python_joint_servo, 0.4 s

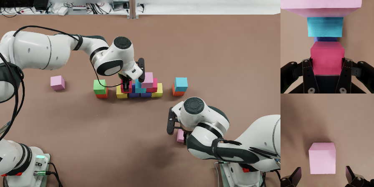R joints 30 -24 45 -169 24 142 -27, 114 -263 88, -1 -13 -99, 98 -19 1, 88. L joints -29 26 -26 -112 15 134 26, 374 39 105, -1 0 -100, -100 -1 1, 54. Camera -147 -18 1094, 43 -2 -90, -2 -100 1
right.servo_j([0.526, -0.417, 0.788, -2.948, 0.414, 2.471, -0.480])
right.gripper.move(0.088)
left.servo_j([-0.509, 0.457, -0.447, -1.952, 0.267, 2.339, 0.456])
left.gripper.move(0.054)

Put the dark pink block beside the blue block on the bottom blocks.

right.servo_j([0.317, -0.150, 0.950, -2.937, 0.236, 2.705, -0.339])
right.gripper.move(0.084)
left.servo_j([-0.539, 0.498, -0.423, -1.937, 0.305, 2.374, 0.417])
left.gripper.move(0.022)
